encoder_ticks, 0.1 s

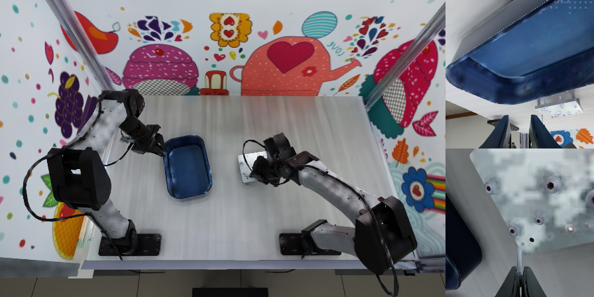R joints 29 75 42 -34 -19 55, 221 -115 91, 17 47 -87, -33 -80 -50, 6. L joints -4 102 84 -83 30 -69, 279 197 153, -20 -48 -85, 93 -38 0, 16. Camera -90 0 901, 46 -1 -89, 0 -100 1
2380,2898,2530,1662,1832,2676,6,2004,3209,3003,1108,2386,1261,16

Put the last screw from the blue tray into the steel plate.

2371,2899,2525,1664,1832,2665,0,2004,3209,3003,1108,2386,1261,17
